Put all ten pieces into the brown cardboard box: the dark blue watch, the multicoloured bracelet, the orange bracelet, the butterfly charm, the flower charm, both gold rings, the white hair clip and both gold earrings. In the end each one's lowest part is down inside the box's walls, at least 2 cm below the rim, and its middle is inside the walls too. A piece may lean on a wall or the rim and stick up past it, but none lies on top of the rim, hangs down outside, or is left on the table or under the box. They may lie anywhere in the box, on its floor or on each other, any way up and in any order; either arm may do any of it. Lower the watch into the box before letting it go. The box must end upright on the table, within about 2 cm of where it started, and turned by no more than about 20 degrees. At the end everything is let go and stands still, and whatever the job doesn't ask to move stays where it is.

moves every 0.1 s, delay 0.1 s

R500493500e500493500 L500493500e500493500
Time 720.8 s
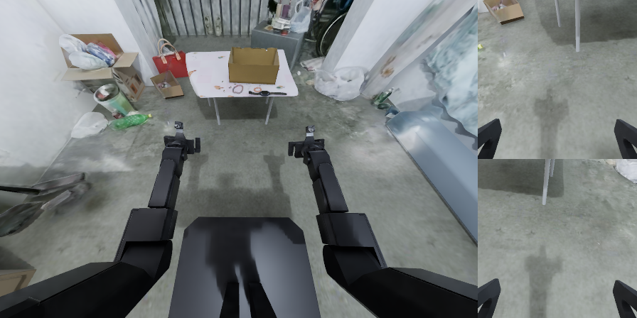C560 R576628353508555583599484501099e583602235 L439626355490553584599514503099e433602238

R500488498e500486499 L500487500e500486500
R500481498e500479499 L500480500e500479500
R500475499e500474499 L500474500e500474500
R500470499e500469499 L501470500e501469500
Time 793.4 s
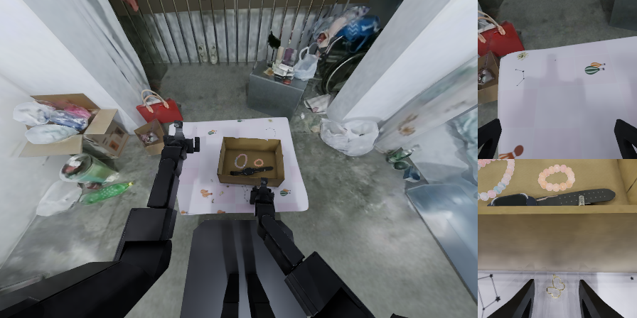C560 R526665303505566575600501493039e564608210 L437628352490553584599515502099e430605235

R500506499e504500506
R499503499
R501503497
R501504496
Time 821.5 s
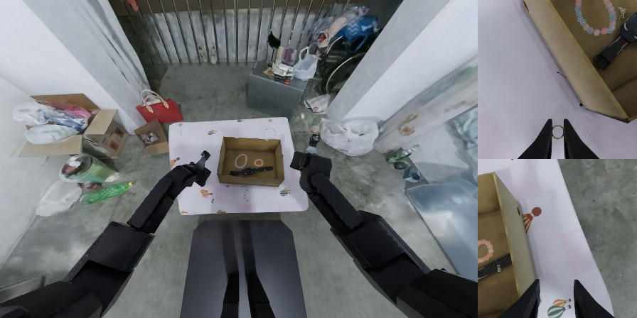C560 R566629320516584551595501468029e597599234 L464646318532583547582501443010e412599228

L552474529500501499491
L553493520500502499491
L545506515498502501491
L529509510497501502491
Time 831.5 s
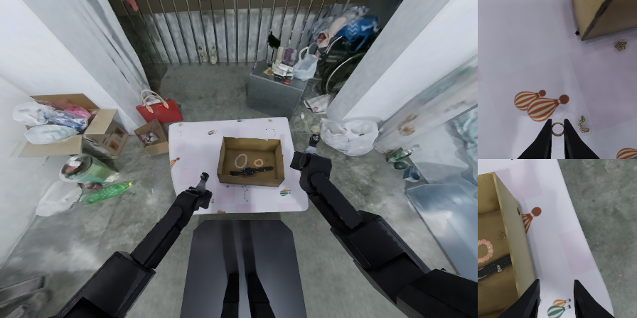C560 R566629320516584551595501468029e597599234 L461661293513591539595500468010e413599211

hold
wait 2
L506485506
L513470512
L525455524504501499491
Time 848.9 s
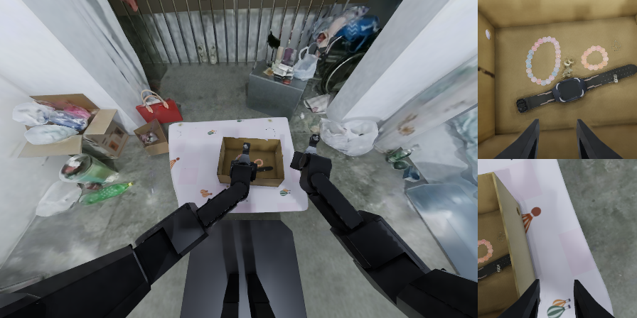C560 R566629320516584551595501468030e597599234 L506637316508583556599501484032e441605247

L477496465506498499500
L476508470505498500500
L475516479506497500500
L474522480503497500500
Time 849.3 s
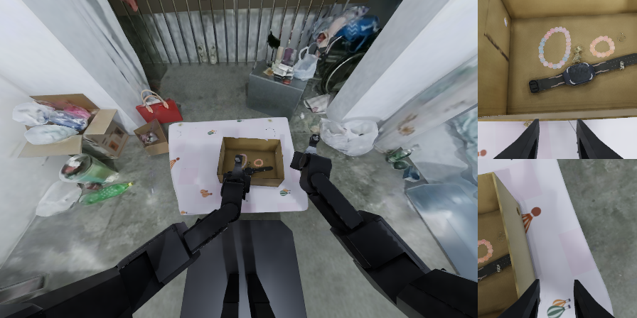C560 R566629320516584551595501468030e597599234 L499638306508577564599500487032e434606234

L473529487502497501500
L472533495503497501500
L471538497502497503500
L473540495502497503500
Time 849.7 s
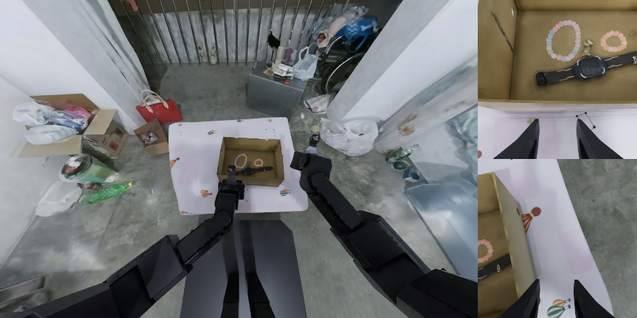C560 R566629320516584551595501468030e597599234 L494647304509571570599498489032e430606227

L477537496503498503500
L480533496503498503500
L484527496502498502500
L486520495
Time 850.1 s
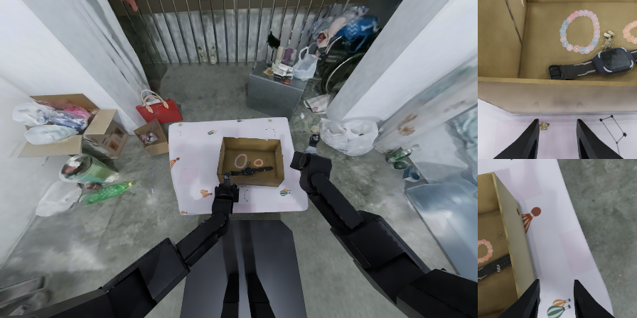C560 R566629320516584551595501468030e597599234 L488658305507566575600500490032e430606224

L490516497
L494513498
L495512500
L496510501
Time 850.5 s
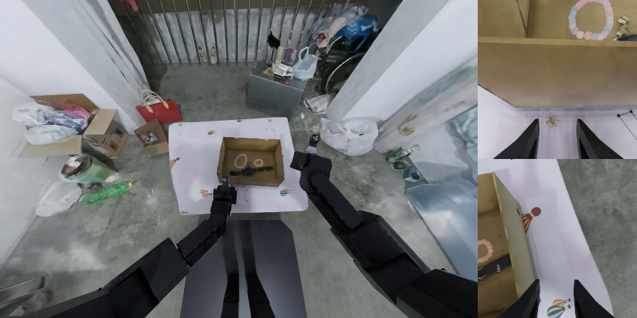C560 R566629320516584551595501468030e597599234 L486664304506566575600501491032e430606223

L495509502
L495508504
L495506506
L496503505
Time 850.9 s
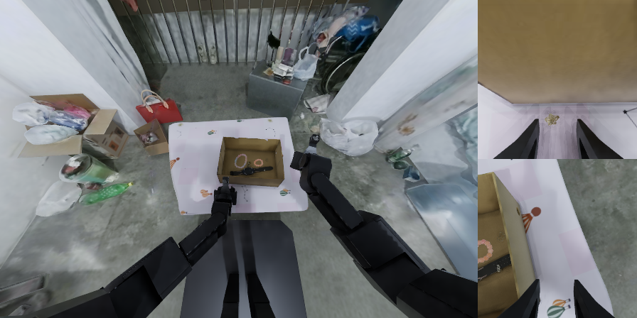C560 R566629320516584551595501468030e597599234 L486667304506567574600501491032e431606223

L496501503
L496500502
L496499502
L496499502
L496499502
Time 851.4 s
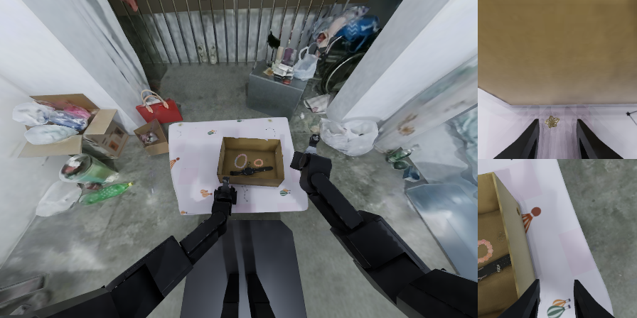C560 R566629320516584551595501468030e597599234 L486668305506567574600501491032e431606224

L498499501
hold
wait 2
L499504502
L498508505
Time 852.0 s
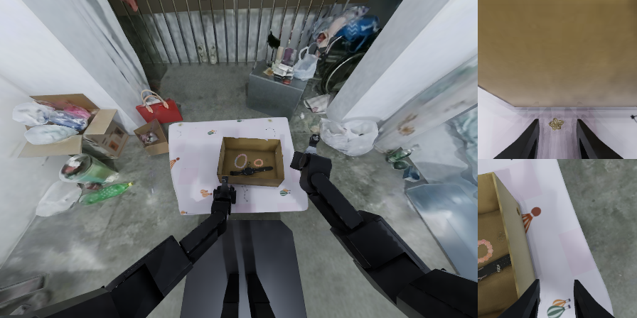C560 R566629320516584551595501468030e597599234 L485668306506567574600501492032e431607224

L497511504
L497508504
L499505501500500501468
L499503500500500501468
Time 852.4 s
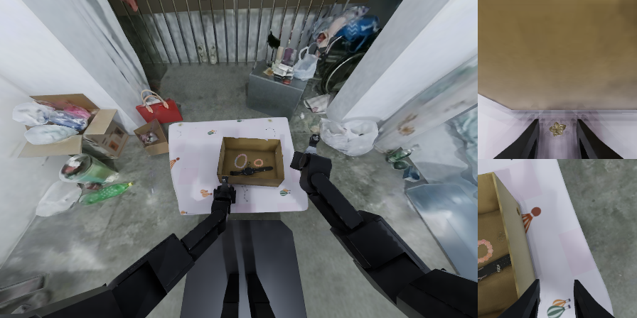C560 R566629320516584551595501468030e597599234 L485671307506566575600501492026e432607225

L499502500499500500481
L499502499499500500487
L499502500499500500487
L499502499499500501487
L499482496
L499462493
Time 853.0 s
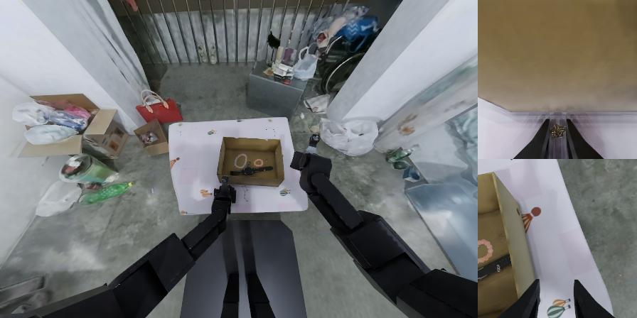C560 R566629320516584551595501468030e597599234 L485670307505567574600501493014e432607225

L503463497503502499490
L503480497503502498490
L499496496
L498499495
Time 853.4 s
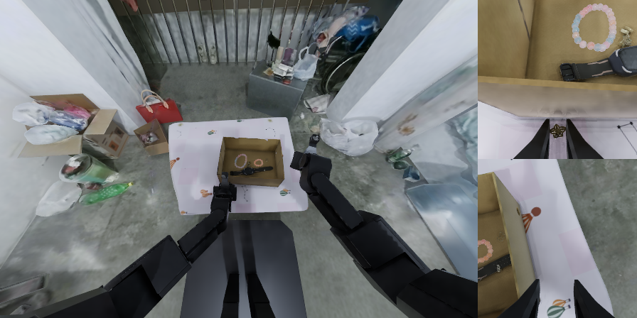C560 R566629320516584551595501468030e597599234 L486661307505567574600500493014e430606224

L498499494
L498499494
L499499496
L500498499
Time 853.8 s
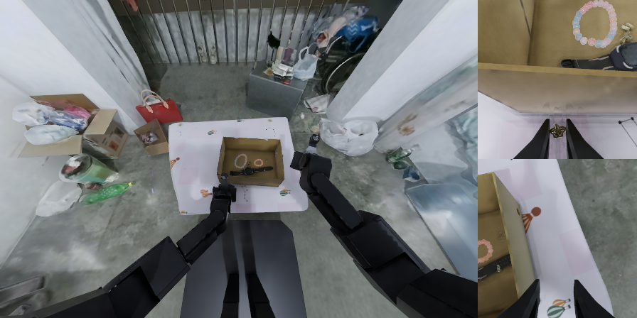C560 R566629320516584551595501468030e597599234 L485662306505567574600500493014e430606223

L501498500
hold
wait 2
L505484495499500501490
L510468491498500500490
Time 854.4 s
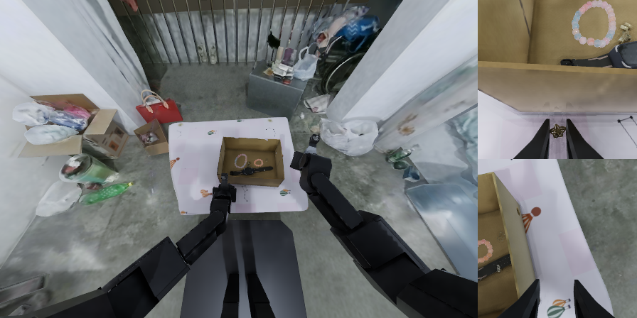C560 R566629320516584551595501468030e597599234 L485661305504568574600502493014e430606223

L523453492498501497490
L527447496497501498490
L535449509497501497490
L541451523498501497490
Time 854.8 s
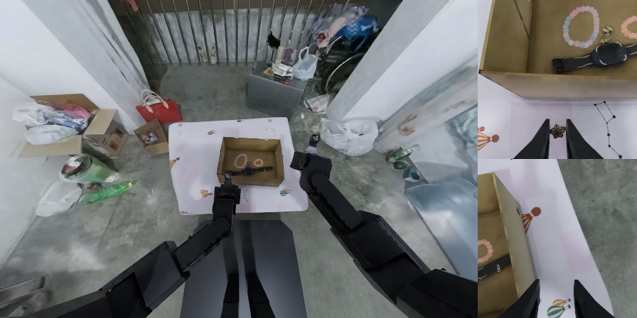C560 R566629320516584551595501468030e597599234 L490647300502574568600504492014e431606225

L540466537500501497490
L537483538500501496490
L526501533496500499490e530501528
L519514532495499501490e528499524
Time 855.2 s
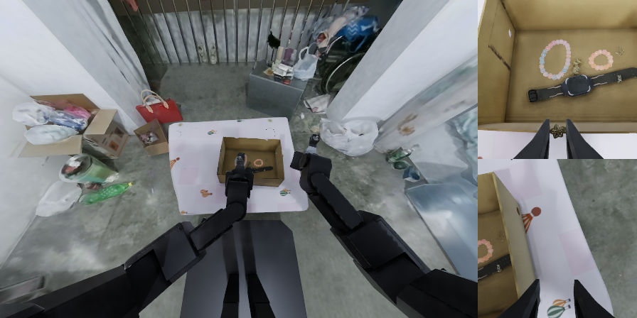C560 R566629320516584551595501468030e597599234 L503635311505574567600502491014e440607237

L516518534496498500490
L514521535496498500490
L512523534496498501490
L514525532496499500490
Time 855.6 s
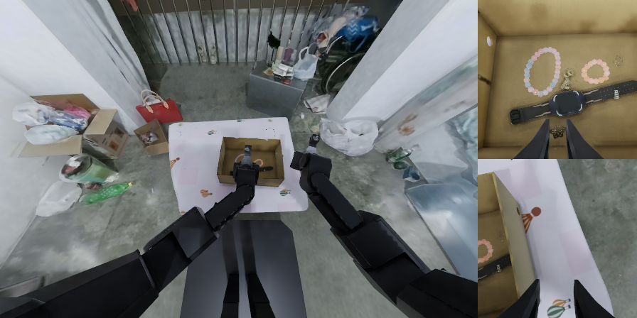C560 R566629320516584551595501468030e597599234 L509642322505577563600501491014e448607246

L513527530496499500490
L511529528495498501490
L511529524495498501490
L511526520496498501490
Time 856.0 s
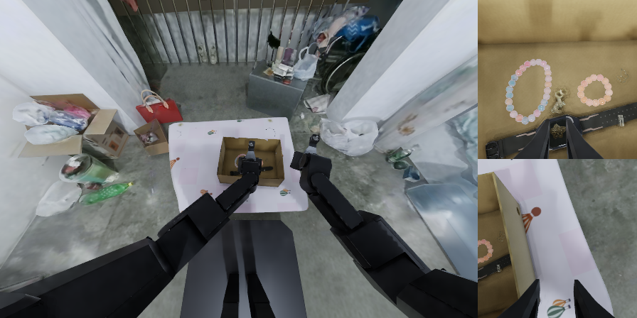C560 R566629320516584551595501468030e597599234 L514651333505579561600502490014e455604254

L508523514496498500490e515490523
L507520510496499500490e511490521
L504513511
L507512507
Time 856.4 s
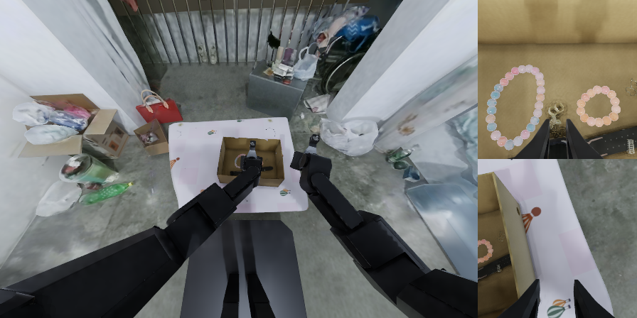C560 R566629320516584551595501468030e597599234 L515659338503580559600502492014e460602260

L510510504497500499490
L509508505497499499490
L505505508
L506506506e507491515
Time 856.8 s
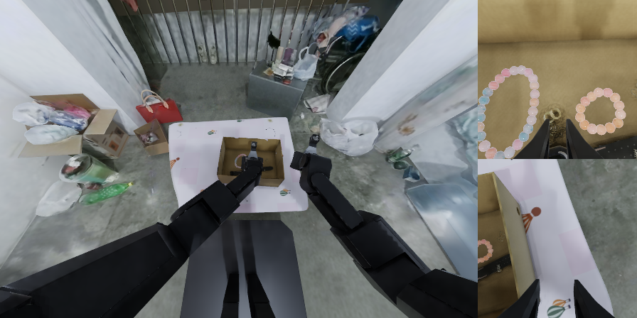C560 R566629320516584551595501468030e597599234 L517663339503581559599503490014e463600263

L507506505e506491515
L505502507
L502502504499500501516
L505501501498500500516
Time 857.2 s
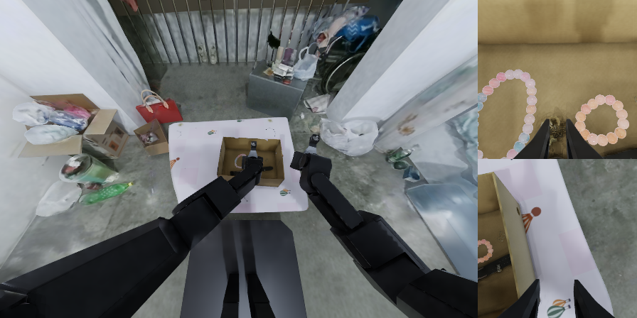C560 R566629320516584551595501468030e597599234 L517665341503581558600502492014e464599266

L506499501499500499514
L507498502
L507498502
L506498502
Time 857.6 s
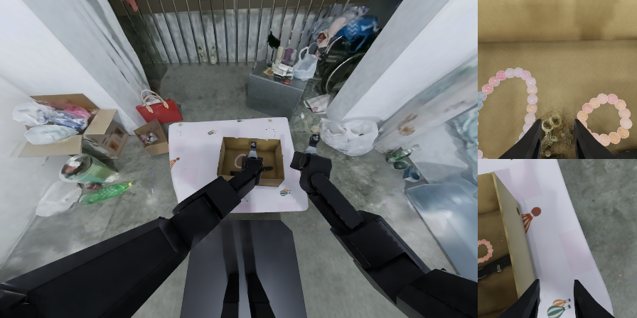C560 R566629320516584551595501468030e597599234 L517665341503582557600502492028e464599266

L503499502
L500500500
hold
hold
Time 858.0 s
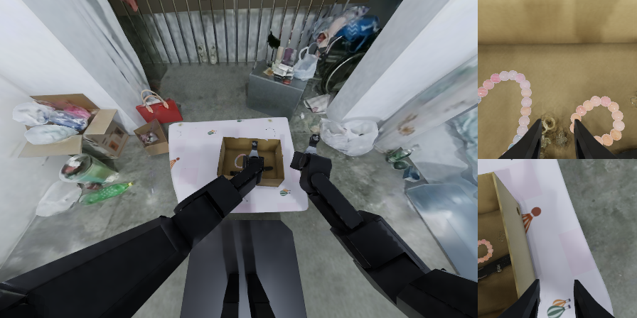C560 R566629320516584551595501468030e597599234 L518665341504582557600502491028e465598267

hold
L500487495
L499474490
L504454489503502499500
L498452484
L498450484504502499500
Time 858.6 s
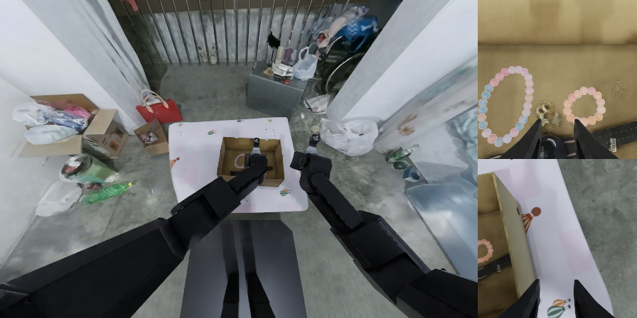C560 R566629320516584551595501468030e597599234 L519654337502584555600502493028e462599266

L501448484504502498500
L502448483503502498500
L500449483503502498500e481494511
L499466491504502499500e486494510
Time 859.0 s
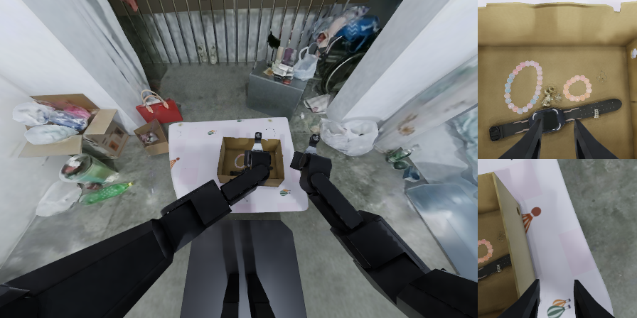C560 R566629320516584551595501468030e597599234 L519637329503584554600501493028e456599266

L498480503505502500500
L498493503
L497496501
L497496501
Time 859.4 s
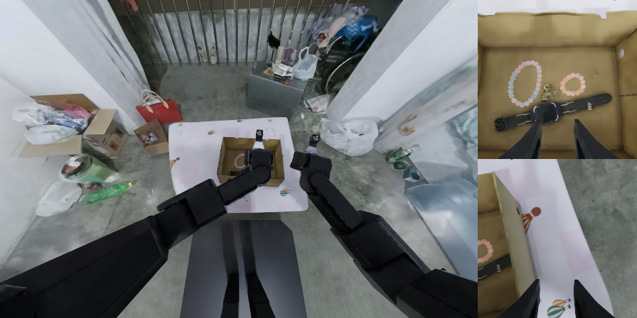C560 R566629320516584551595501468030e597599234 L519631328504583556600501492028e453598268

L497496501
L497497501
L498498501
hold
hold
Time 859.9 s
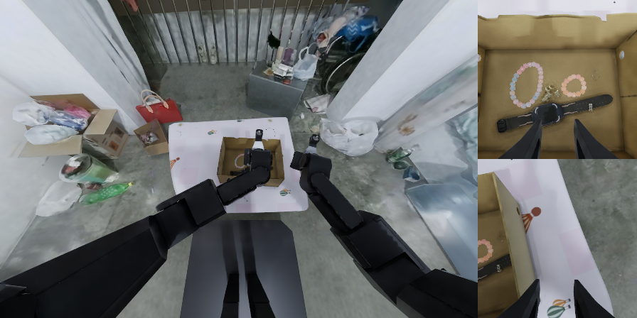C560 R566629320516584551595501468030e597599234 L519631328504582557600501492028e453598268

hold
hold
hold
hold
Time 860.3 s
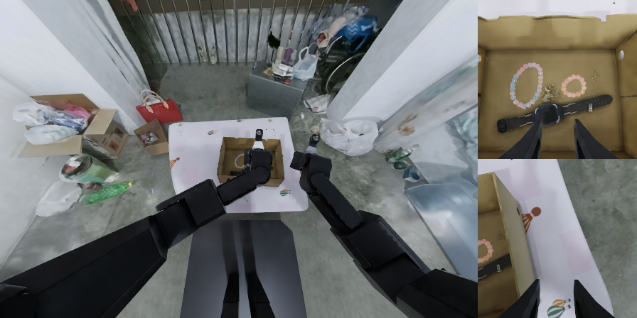C560 R566629320516584551595501468030e597599234 L519631328504582557600501492028e453598268

hold
hold
hold
hold
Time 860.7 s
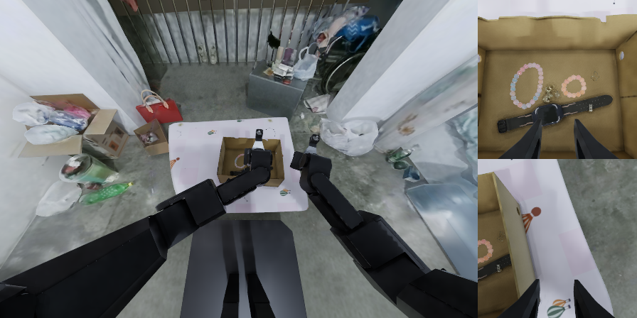C560 R566629320516584551595501468030e597599234 L519631328504582557600501492028e453598268

hold
hold
hold
hold
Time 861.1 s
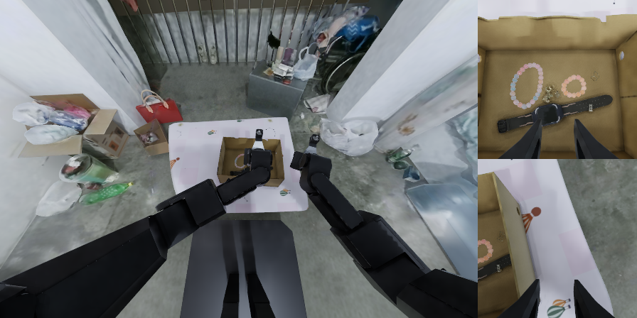C560 R566629320516584551595501468030e597599234 L519631328504582557600501492028e453598268

done
